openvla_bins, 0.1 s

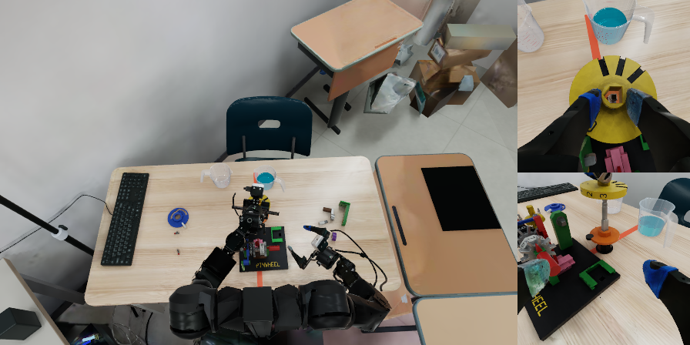R 140 236 1142, -76 -46 46, 63 -68 37, 91. L -1 113 1175, 13 -23 97, 99 13 -10, 24. Camera 1242, -2 -50 -87

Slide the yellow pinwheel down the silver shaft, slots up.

128 128 128 128 127 128 255 128 128 129 128 127 128 24
